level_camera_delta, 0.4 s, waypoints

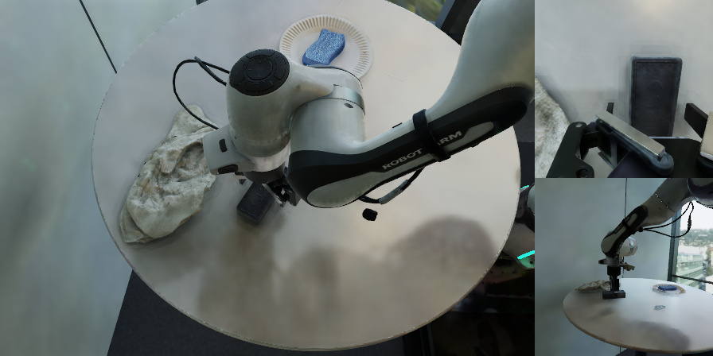R -5 681 312, 1 100 2, 85 0 -52, 88. Camera 697, 0 89 45, 100 0 0

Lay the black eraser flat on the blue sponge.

R500501499499499501500
